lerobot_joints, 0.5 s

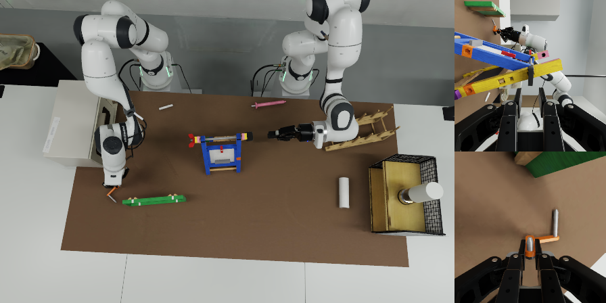R joints -16 20 8 -118 -33 152 -31, 657 -478 51, 28 -22 -93, 73 -58 36, 15. L joints 8 -3 0 -139 -85 86 46, 468 203 270, 10 -99 0, 1 0 100, 27. Camera 875 42 1449, -27 -1 -96, -4 100 0
{"right_j1.pos": -15.5, "right_j2.pos": 20.1, "right_j3.pos": 8.4, "right_j4.pos": -117.5, "right_j5.pos": -32.7, "right_j6.pos": 151.8, "right_j7.pos": -30.8, "right_grip.pos": 17, "left_j1.pos": 8.4, "left_j2.pos": -3.5, "left_j3.pos": -0.5, "left_j4.pos": -139.5, "left_j5.pos": -84.8, "left_j6.pos": 85.9, "left_j7.pos": 45.9, "left_grip.pos": 30}

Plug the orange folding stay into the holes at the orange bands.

{"right_j1.pos": -16.8, "right_j2.pos": 12.3, "right_j3.pos": 11.1, "right_j4.pos": -115.1, "right_j5.pos": -22.9, "right_j6.pos": 142.4, "right_j7.pos": -37.2, "right_grip.pos": 0, "left_j1.pos": 11.1, "left_j2.pos": -9.3, "left_j3.pos": 2.4, "left_j4.pos": -143.2, "left_j5.pos": -87.0, "left_j6.pos": 88.1, "left_j7.pos": 25.8, "left_grip.pos": 40}
